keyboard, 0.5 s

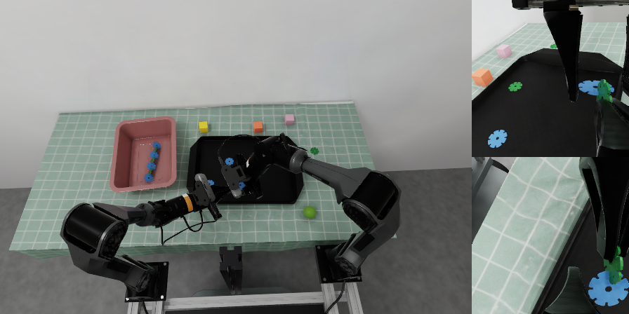R 2 793 345, -34 94 -3, -44 -13 89, 47. L -32 796 333, 84 31 45, 43 13 -89, 1. Camera 932, -1 87 49, 100 1 0

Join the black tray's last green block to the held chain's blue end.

R> d37 f2 w39 k2 e12 l1 L> a1 s1 k15 q5 l9 x1
